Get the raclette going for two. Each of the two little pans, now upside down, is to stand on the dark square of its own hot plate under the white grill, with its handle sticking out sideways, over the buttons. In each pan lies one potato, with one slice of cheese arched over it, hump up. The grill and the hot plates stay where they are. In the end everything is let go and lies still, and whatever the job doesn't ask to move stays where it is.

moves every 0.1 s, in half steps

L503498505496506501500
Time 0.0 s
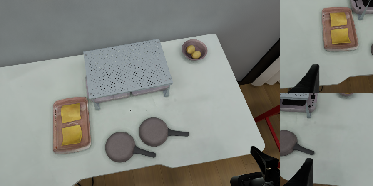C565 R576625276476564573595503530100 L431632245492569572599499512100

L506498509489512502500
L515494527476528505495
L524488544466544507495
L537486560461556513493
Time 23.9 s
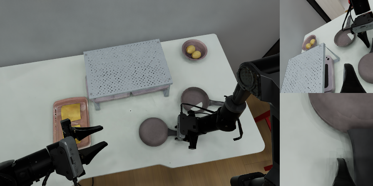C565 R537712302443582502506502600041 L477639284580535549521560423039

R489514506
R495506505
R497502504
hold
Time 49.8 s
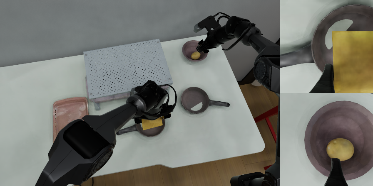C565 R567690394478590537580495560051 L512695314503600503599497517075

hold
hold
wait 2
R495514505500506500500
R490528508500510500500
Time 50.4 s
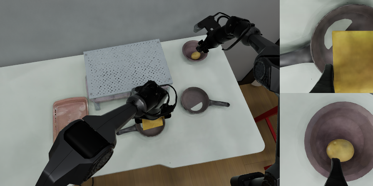C565 R567691394478590537580495560051 L512695314503600502598497517075

R482558517500522498500
R479580524502532498500
R485572522504526499500 L500510502500498498500
R493556515504518499500 L499520504498496498500
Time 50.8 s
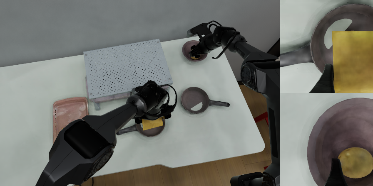C565 R563703396484591538587495549051 L512696313503600502598497517075

R500534512504508499500 L499544506499492496500
R504522513504506501500 L496564507501488496500
R504518511 L498564510503490496500
R504518509 L498558510502494498500
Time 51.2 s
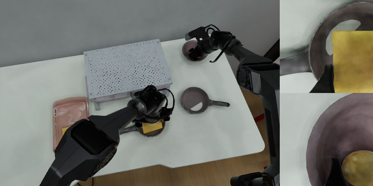C565 R563708396485591539588494548051 L512705313503600501598497521075

R504518509 L496540507
R504516509 L498524510
R505510507 L498510512
R505504505 L498510512
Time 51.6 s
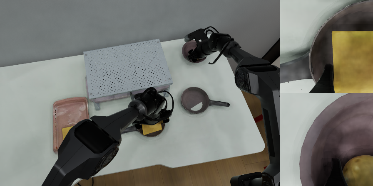C565 R563711397485591539588494548051 L512708313503600500598497521075

R505498507 L498510512
R505498507 L498510512
R505498505 L498510512
R505500505 L498510512
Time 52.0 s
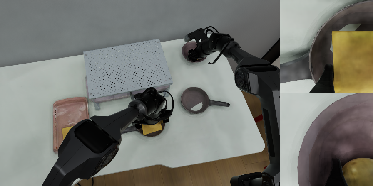C565 R563711397485591540588494548051 L512708313503600500598497521075

R504500503502502500495 L498508510503498496514
R502500502502502500495 L498508508503498496509
R502500500502500500491 L497502504
R502502498500500500491 L499494496
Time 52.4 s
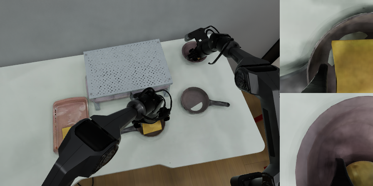C565 R563711398485590541588493547043 L512710315505600503597494523084

R501502496498500500491 L498494491
R501500496498500500491 L498494491
R501502496498500500491 L499494494
R501502496498500500491 L501492496
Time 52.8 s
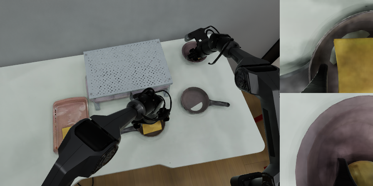C565 R563711398485590541588493547040 L511710314505600502597495523084

R500500498498500500495 L502492498
R500500498498500500495 L502496498
R500500498500500500495
R500500498500500500506
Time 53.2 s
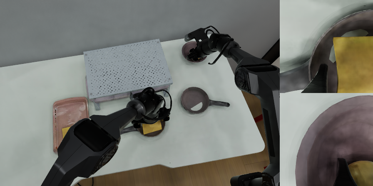C565 R563711398485590541588494547040 L511709314505600502597495523084

hold
hold
hold
hold
hold
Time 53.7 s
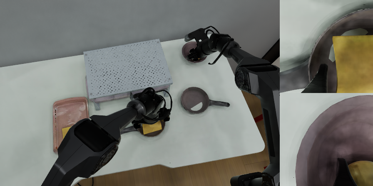C565 R563711397485590541588494547040 L512709314505600502597495523084

hold
hold
R500494500 L500486502
R500486500 L500470500
R500468500 L489434496502502500500
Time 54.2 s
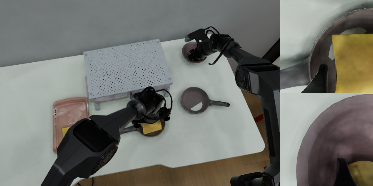C565 R563710396485590540588494547040 L512707314505600502597495523084

R499450504 L475406491504504503500
R499410504 L427428475507512506500
R499380504 L383462462509518506500
R494400470497510514500 L350494455513522507500
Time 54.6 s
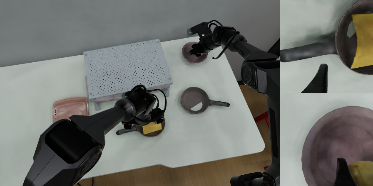C565 R563698396485590540588495547040 L500695308503600503599497516084

R490432437494518527500 L341506460518520504500
R485476403493530535500 L344502463521518498500
R483500391495538536500 L348500463523516497500
R483506382499546524500 L351498462524512495500
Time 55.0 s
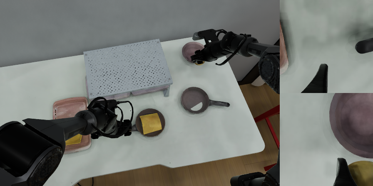C565 R561694378476590537594513531040 L474695300503599511600496508084

R481506380501550515500 L351498462524508493500
R482506376504548499500 L351498460524500491500
R481508372503544484500 L351498458526494491500
R486508379503534474500 L361496460526484493500
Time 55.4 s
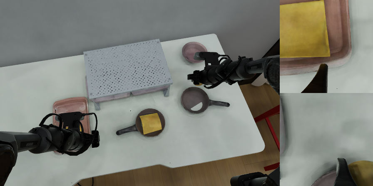C565 R559697355487591541599511506040 L449695292507597523599491509084

R490506390503526466500 L373494462526480493500
R495500422502516470500 L407494473521484496500
R498496449503510476500 L435494481517488497500
R498494477503506486500 L469496492511496498500
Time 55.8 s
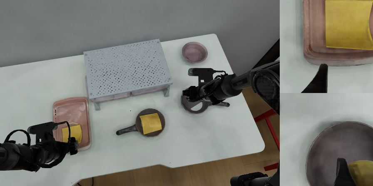C565 R557698341505591541600495497040 L433694287506594533597487519084

R499494496504504493500 L487498495506498499500
R499494504
R499494506
R497494505
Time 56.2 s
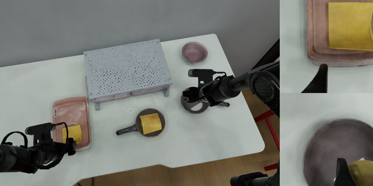C565 R558698340508591541600493496040 L433694287506594534598487518084

R497494505
R497496505
R497496504
R497498504
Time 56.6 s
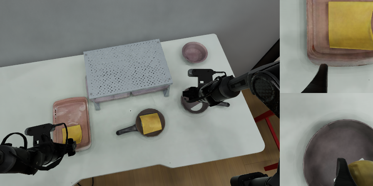C565 R558697341508590542600493496040 L433694287507593535597486518084

R497498504
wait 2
R499508506 L501512506
R498518508 L502526511
R500542512 L505556524
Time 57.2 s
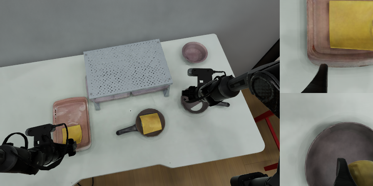C565 R557698342508590543600494496040 L433696287507594535597486519084

R502566511 L509578538
R501570506 L510578541
R504562503 L509570538
R504544503 L507552528
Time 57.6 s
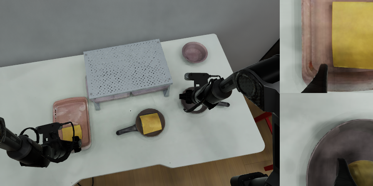C565 R556707342508590542600493496040 L433708292506594535597486519084

R505530503 L506538520
R506518501 L505522513
R506512501 L506512509
R506510499 L505506507
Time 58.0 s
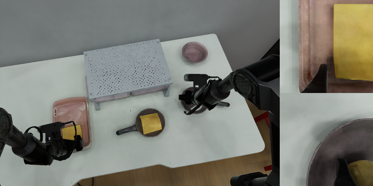C565 R556709343507590543600494496040 L434711293506593535597486519084

R506510499 L505504505
R506510499 L505504503
R507510497 L505504505
R506508499500500500514 L504504503500500498495
